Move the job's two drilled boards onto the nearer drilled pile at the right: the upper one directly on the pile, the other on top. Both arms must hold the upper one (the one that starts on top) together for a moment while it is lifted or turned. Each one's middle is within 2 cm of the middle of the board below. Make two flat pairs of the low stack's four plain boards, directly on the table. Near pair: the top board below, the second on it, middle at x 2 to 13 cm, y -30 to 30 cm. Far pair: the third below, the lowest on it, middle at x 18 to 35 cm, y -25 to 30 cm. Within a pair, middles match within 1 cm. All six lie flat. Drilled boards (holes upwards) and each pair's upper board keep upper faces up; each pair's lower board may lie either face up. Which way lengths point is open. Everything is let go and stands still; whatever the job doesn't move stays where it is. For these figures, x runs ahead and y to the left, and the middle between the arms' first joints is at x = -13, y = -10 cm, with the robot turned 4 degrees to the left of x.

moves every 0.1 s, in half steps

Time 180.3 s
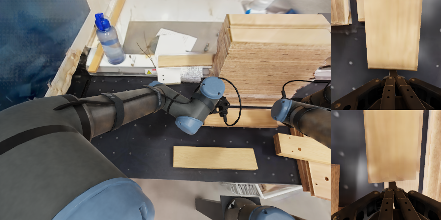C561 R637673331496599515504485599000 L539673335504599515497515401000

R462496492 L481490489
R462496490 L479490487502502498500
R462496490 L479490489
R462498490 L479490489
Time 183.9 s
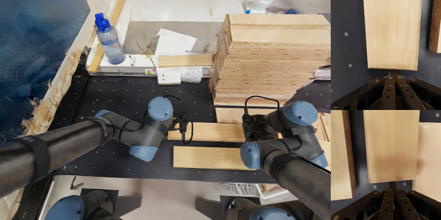C561 R596678315495599516505485599000 L498676319504599515497516401000

R484504499 L500502498
R488502501 L502500498
R488504499 L504500498
R490504501 L504500498
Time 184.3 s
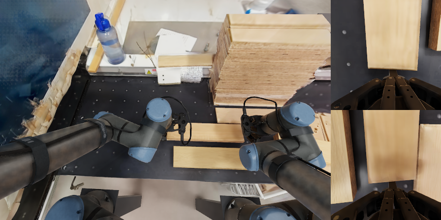C561 R595678315495599516505485599000 L497677318504599516497516401000

R488504499 L504502500500500500500
R488504501 L504502500
R488502501 L502502500
R490502501 L504500500
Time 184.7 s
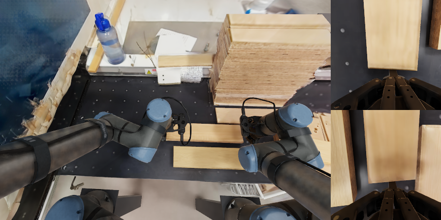C561 R595679315495599516505485599000 L497678318503599515497515401000

R490502501 L504500498
R490504499 L504502498
R490502501 L504502498
R490502501 L504502500
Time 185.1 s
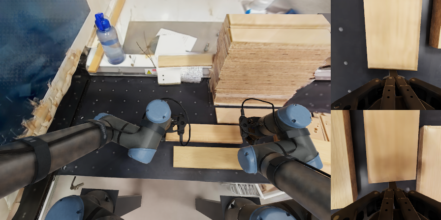C561 R594680314495599516505485599000 L496679318503599515497515401000

R490502501 L506500500
R490502501 L506500500
R492502502 L506500500
R492502502 L506502500
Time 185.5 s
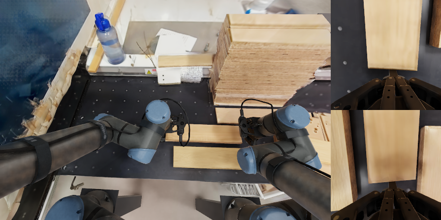C561 R594681314495599516505485599000 L496679318503599515497515401000

R492504502 L506502500
R492502502 L506500498
R492500502 L506498500
R492498502 L506498500
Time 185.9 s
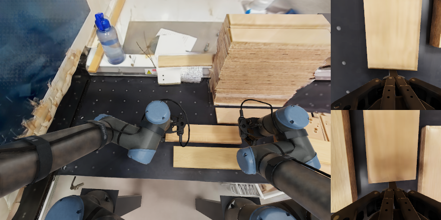C561 R594682314495599516505485599000 L496680318503599515497515401000

R492498502 L506496500
R492496504 L508496500
R492496504 L508496500
R492496504 L508496500
R492496504 L508496500
R492496504 L508496500
R494496504 L508496500
R494496504 L508496500
R492496504 L508496500
R492498504 L508496500
R492494504 L506498500
R492492504500498500500 L506498500500502496500
R492490504 L506498500
R492494504 L508500500
R494498504 L508500502
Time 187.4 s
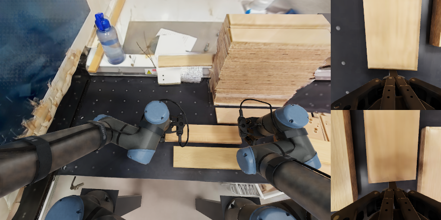C561 R594681314496599515504485599000 L495680318504599515497515401000

R494502504 L508502502
R492504504 L508502500500500496500
R492504504 L508502500
R492502502 L508502500
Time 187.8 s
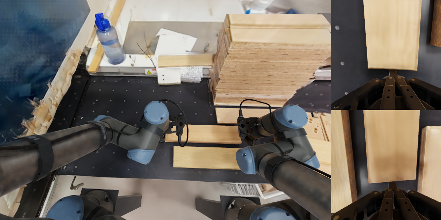C561 R593682314496599515504485599000 L495681318504599515497515401000

R494502502 L508502500
R494502502 L508502500
R492504504 L508502500
R492504504 L508504500
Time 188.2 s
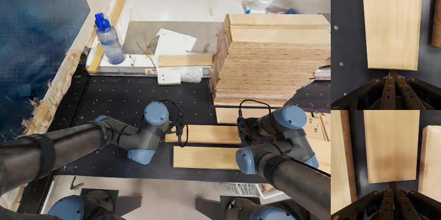C561 R594683314496599515504485599000 L495682318504599515497515401000

R492502502 L508502500
R492500502 L508500500
R492498502 L508498500
R492498504 L508496500
R492498504 L508496500
R492498504 L508496500
R494496504 L508496500
R494496504 L508496500
R492496504 L508496500
R492498504 L508496500
R492498504 L508496500
R492498504 L508496500
R492496504 L508496500
R492496504 L508496500
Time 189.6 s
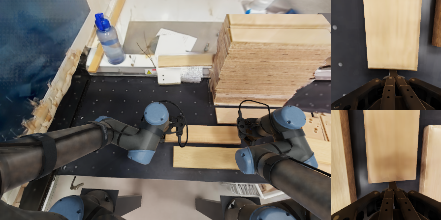C561 R594683314496599515504485599000 L496683318504599515497515401000

R500496502502498500540 L500496502
R508496502502498500540 L492496502
R510486503502498500540 L492484502
R508474502500500500540 L496474502
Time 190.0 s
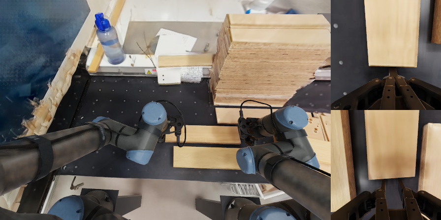C561 R595683314496599516503484599026 L494682318505599515497515401000

R502466502500500500540 L502466502
R508468506500496498540 L510468507
R515474511500490496537 L516472509
R519476513500488496525 L519476513
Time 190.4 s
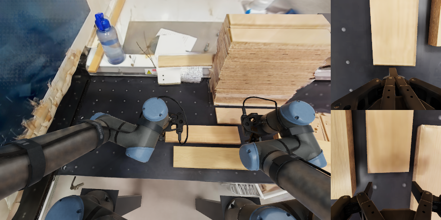C561 R596677315497599515501485599075 L496677318506599515497515401000

R521480513498486496512 L519480515
R523484513498486494500 L521482515
R527486515498484494500 L523486515498500500500
R527488515498484492500 L525486515
